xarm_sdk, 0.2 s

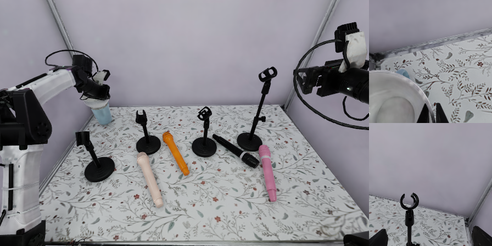R 357 -336 395, 98 18 -11, 20 -97 15, 92. L 609 406 164, 65 -8 -75, -19 -98 -6, 9. Camera -91 9 579, 77 2 -64, 2 -100 -1
right.set_servo_cartesian([357.1, -336.0, 395.0, 127.0, -79.0, 64.0])
right.set_gripper_position(850)
left.set_servo_cartesian([609.3, 405.7, 163.9, -175.2, -41.0, -14.2])
left.set_gripper_position(78)

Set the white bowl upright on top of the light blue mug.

right.set_servo_cartesian([357.1, -335.8, 395.3, 126.8, -79.0, 64.2])
left.set_servo_cartesian([608.4, 406.9, 162.8, -175.3, -40.7, -14.1])
left.set_gripper_position(36)
